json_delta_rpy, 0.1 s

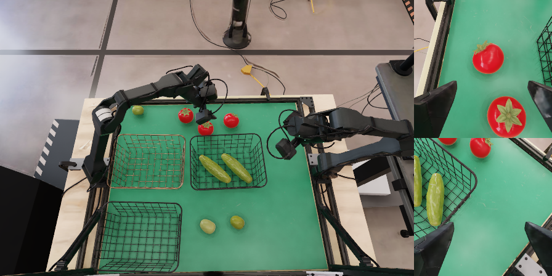R 69 -273 223, 35 30 -89, 66 -75 1, 79. L 247 -16 134, -2 -62 -78, -100 -4 6, 80. Camera -309 12 1033, 43 0 -90, -2 -100 -1

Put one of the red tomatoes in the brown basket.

{"right": {"grip": 1.00}, "left": {"position": {"x": 0.8, "y": -7.5, "z": -7.4}}}
